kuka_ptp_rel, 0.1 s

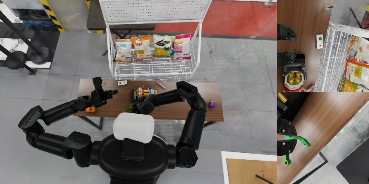R joints 88 -160 -58 -112 56 -18 47, 332 39 53, 24 24 -94, -71 70 0, 7. L joints -58 76 -76 -134 131 8 50, 424 175 185, 50 -27 -82, 6 -94 35, 20. Camera 4 -26 1327, 35 2 -94, 5 -100 -1

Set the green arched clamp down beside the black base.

R: PTP_REL {A1 0.17, A2 -0.21, A3 0.06, A4 0.34, A5 0.02, A6 -0.01, A7 -0.14}
R: GRIP(0.0)
